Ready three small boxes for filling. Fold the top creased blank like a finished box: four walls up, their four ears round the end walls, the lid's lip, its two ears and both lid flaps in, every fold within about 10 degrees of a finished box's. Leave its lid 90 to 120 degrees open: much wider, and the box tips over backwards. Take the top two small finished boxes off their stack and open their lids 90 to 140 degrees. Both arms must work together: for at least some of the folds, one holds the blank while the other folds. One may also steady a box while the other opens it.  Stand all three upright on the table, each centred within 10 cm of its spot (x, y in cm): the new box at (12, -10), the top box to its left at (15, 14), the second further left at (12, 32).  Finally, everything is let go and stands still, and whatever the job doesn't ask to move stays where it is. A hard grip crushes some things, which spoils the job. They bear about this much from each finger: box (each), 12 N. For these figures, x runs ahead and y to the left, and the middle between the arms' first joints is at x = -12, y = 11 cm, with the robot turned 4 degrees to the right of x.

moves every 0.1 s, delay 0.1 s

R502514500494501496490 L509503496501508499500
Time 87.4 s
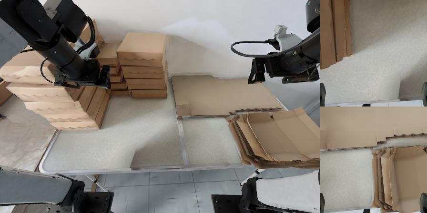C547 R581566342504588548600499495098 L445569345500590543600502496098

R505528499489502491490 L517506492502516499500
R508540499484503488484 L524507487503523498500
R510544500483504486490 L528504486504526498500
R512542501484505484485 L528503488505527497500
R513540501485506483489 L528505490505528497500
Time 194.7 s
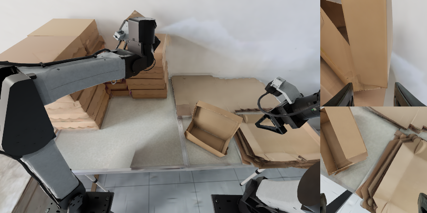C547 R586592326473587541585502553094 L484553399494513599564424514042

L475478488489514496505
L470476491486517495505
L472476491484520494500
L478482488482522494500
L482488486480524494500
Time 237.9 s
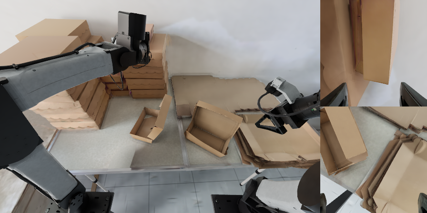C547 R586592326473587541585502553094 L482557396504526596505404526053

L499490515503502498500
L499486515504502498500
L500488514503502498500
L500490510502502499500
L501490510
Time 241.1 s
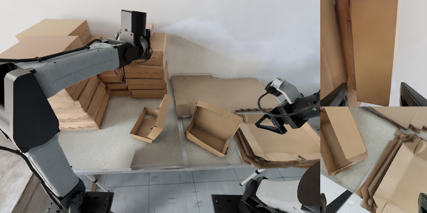C547 R586592326473587541585502553094 L483557406506525597505403525053

L497499494500499500495
L497498494500499500495
L497498494501499500495
L497498495501499500495
L497496495501499499495
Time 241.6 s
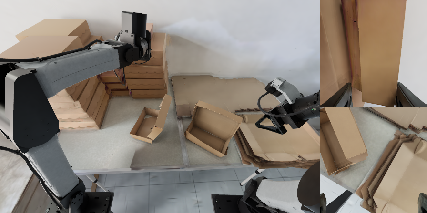C547 R586592326473587541585502553094 L483558405506526597505403525044

L497496496501499500495
L497497497501499500495
L497498497500499500495
L498499498500499500495
L498499499500499500495
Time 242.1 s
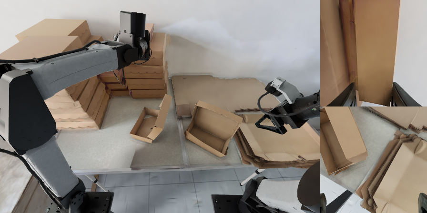C547 R586592326473587541585502553094 L482557404506525597504403524036

L499500499500500500495
L499501499500500500495
L499502500500500500495
L500502501499500500495
L500503501499500501495
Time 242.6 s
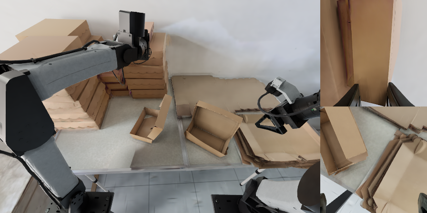C547 R586592326473587541585502553094 L482556404506524597504403524028

L500503501499500501495
L500504501
L500504501
L501504501
L501504501
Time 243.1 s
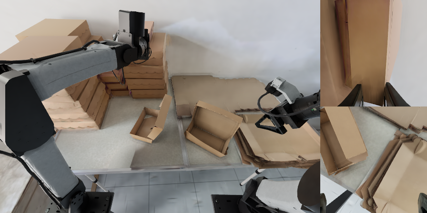C547 R586592326473587541585502553094 L482556404506523597504403523023

L501504501
L500504501499500501495
L501504501499500501495
L501505501
L501505500
L501505501
L501505501
L501505501
L501505501
L501505501
L500505501
L501505501
L501504500
L501504500
L500504501
L500504501
L501504501
L501504500
L501504500
L500504500
L500504500
L500504500
L500503500499500500508
L499501499499500500508
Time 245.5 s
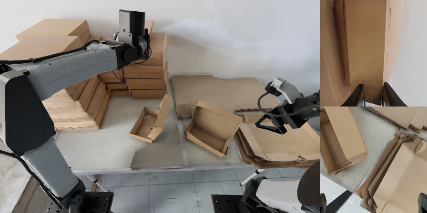C547 R586592326473587541585502553094 L482555404505523597504403523021

L498499498499500500514
L497495497500500500510
L497493497500500499515
L497490496501501499510
L498488497502501498505
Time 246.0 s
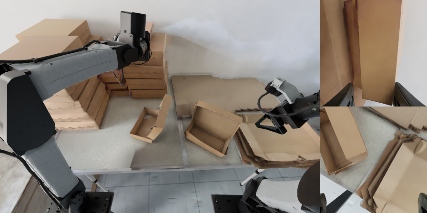C547 R586592326473587541585502553094 L482558404505527596506404526044

L498485497503501498500
L498485497503501498500
L498485497503501498500
L498485497503501498500
L498485497503501498500
L498486497503500498500
L497486497503500498500
L497486497503500498500
L498486498503500498500
L498487499503500498500
